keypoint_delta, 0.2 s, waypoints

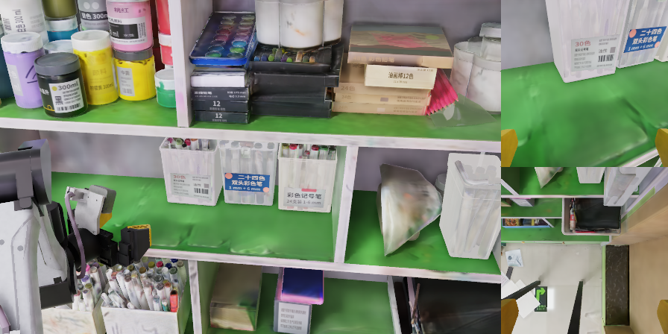R 362 261 451, 6 88 47, 99 -1 -11, 94. L -232 564 753, 51 14 85, 86 -4 -51, 93. Camera 624, 0 51 86, 100 0 0

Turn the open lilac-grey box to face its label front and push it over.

R500500500500499500500499500 L488485476509500489507491502
